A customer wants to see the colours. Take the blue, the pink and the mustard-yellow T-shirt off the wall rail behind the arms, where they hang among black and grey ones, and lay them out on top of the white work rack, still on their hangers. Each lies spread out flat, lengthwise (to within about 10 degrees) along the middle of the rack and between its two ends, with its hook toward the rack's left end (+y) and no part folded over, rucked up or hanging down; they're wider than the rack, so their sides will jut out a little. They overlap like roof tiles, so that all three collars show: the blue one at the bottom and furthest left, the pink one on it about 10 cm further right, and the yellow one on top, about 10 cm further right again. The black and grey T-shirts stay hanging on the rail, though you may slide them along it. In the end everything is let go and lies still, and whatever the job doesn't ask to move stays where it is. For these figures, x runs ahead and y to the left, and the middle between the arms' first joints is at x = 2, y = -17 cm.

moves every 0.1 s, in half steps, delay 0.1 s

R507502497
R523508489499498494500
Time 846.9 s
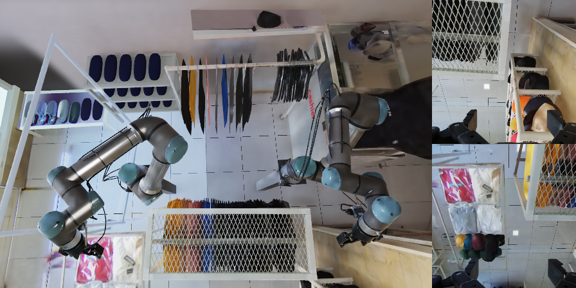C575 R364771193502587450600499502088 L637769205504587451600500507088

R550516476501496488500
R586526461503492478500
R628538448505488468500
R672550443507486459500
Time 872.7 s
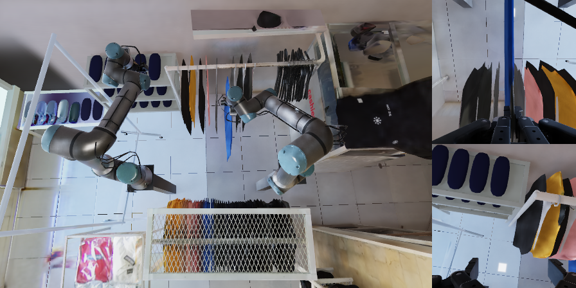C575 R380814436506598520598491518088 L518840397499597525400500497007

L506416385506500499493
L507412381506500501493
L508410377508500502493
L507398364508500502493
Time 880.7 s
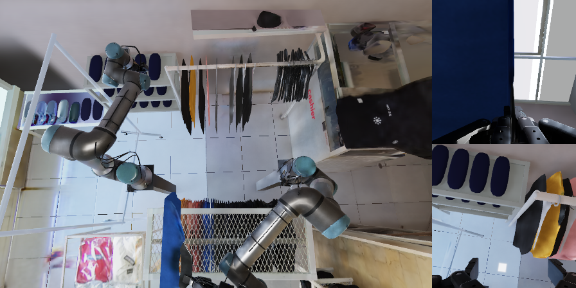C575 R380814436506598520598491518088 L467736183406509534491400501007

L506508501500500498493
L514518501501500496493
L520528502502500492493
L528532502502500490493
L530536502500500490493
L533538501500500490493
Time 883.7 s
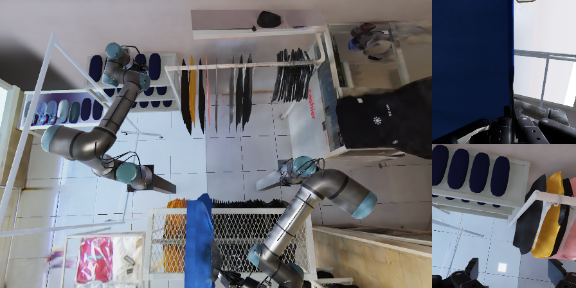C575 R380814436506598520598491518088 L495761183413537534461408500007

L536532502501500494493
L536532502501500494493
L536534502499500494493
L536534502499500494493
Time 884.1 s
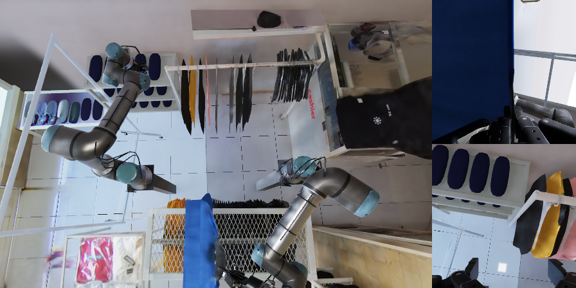C575 R380814436506598520598491518088 L499765183414539534459409500007

L536534502499500494493
L537534500499500494493
L539534500499500494493
L536534502
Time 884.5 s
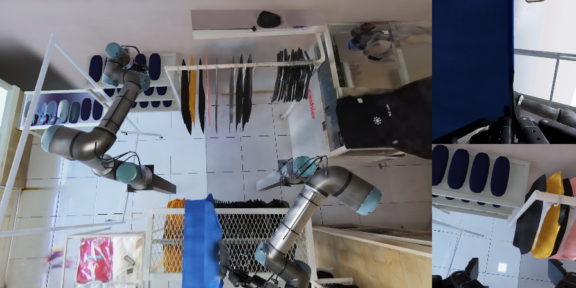C575 R380814436506598520598491518088 L503768183415541534457410500007

L536534502501500494493
L536534502
L536534502501500494493
L536534502
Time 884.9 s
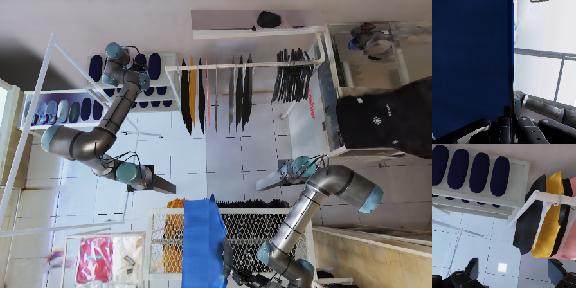C575 R380814436506598520598491518088 L508773183416543534455411500007

L536534502499500494493
L536534502
L537534500499500494493
L536532502
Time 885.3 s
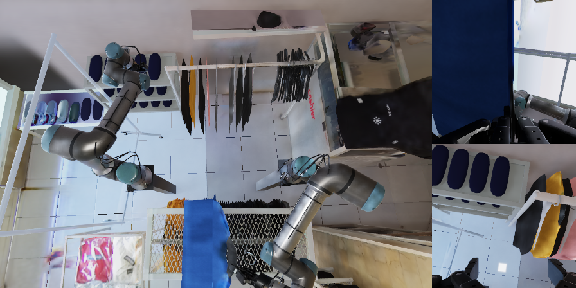C575 R380814436506598520598491518088 L512777183417545534453412500007

L536534502
L536534502499500496493
L536534502
L536534502501500494493
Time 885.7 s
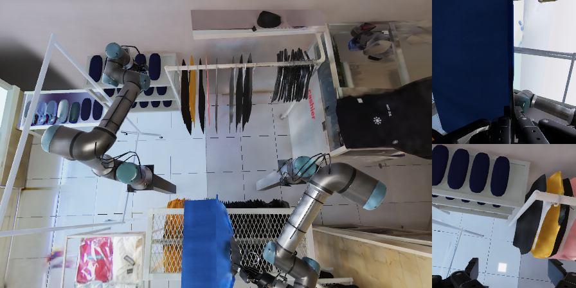C575 R380814436506598520598491518088 L516781183418546534451413500007

L536534502
L536534502
L536534502501500496493
L536532502
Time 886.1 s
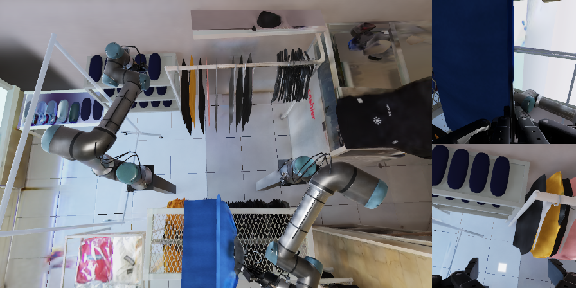C575 R380814436506598520598491518088 L520785183419548534449414500007

L536532502499500496493
L536534502
L536534502
L537534500499500496493
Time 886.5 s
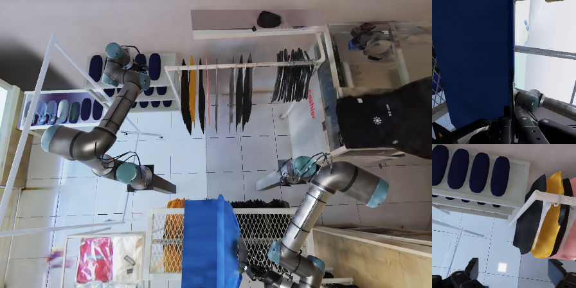C575 R380814436506598520598491518088 L525789183420549534448414500007

L537536500
L539534500
L538534502
L536534502
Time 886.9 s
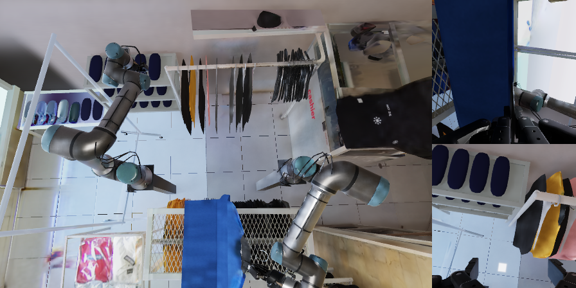C575 R380814436506598520598491518088 L529793183420550534447415500007

L536534502500500498493
L536534502
L536534502
L536534502501500496493
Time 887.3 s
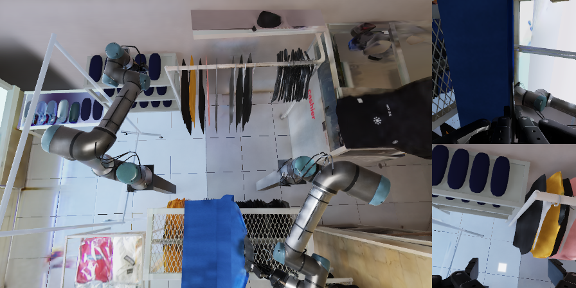C575 R380814436506598520598491518088 L533797183421550534447415500007

L536534502
L536536502
L536536502
L536534502
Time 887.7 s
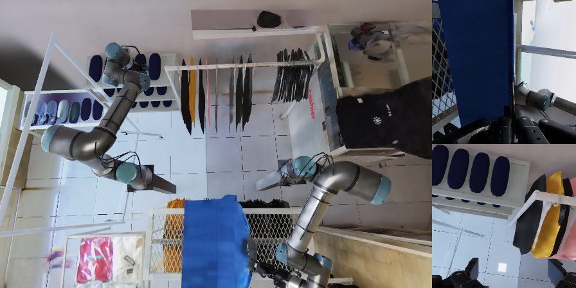C575 R380814436506598520598491518088 L537801183421551534446416500007

L536536502
L536536502
L536536502
L536536502
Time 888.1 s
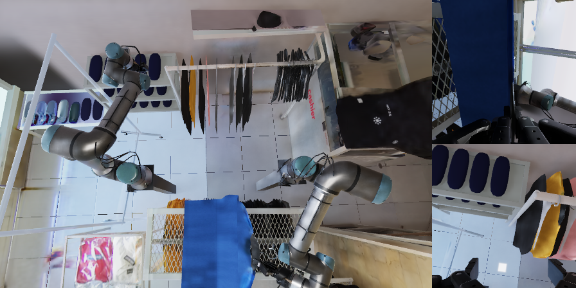C575 R380814436506598520598491518088 L541804183421551534445416500007

L536536502
L536536502
L536536502
L536536502
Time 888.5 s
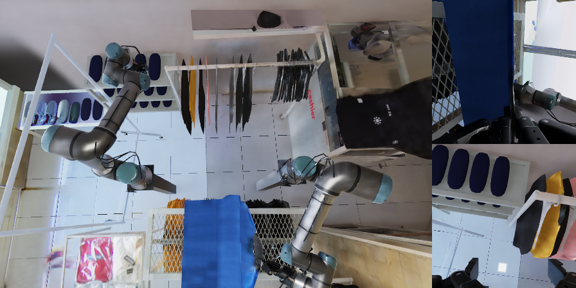C575 R380814436506598520598491518088 L546809183421551534445416500007

L536536502
L536536502
L536536502
L536536502
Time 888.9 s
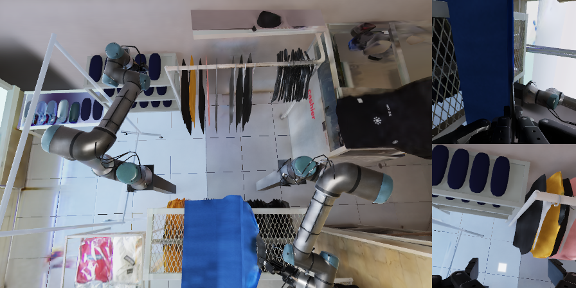C575 R380814436506598520598491518088 L550813183421551534445416500007

L536536502
L538536502
L538536502
L536534502
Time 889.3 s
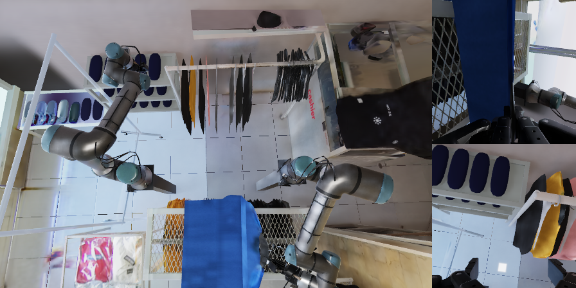C575 R380814436506598520598491518088 L554817183421551534445416500007

L536534502
L535534501500500502493
L536534502
L536536502
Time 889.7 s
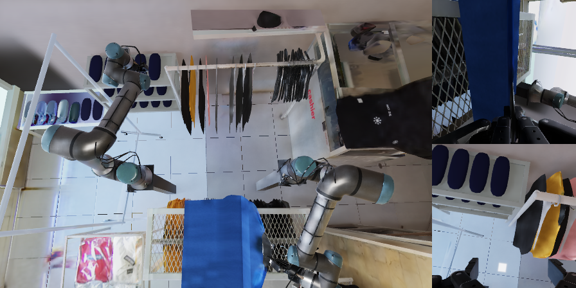C575 R380814436506598520598491518088 L559821183421551534445416500007

L536536502
L536536502502500502493
L536536502
L536534502
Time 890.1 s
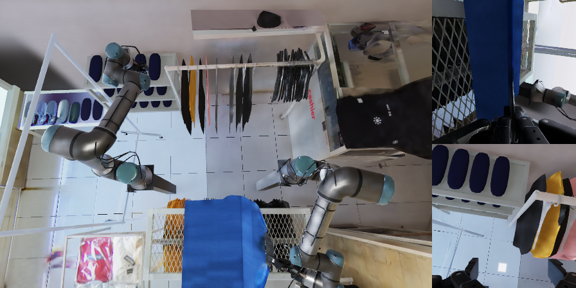C575 R380814436506598520598491518088 L563825183421551534446416501007

L536534502
L536534502502500502493
L536536502
L536538502
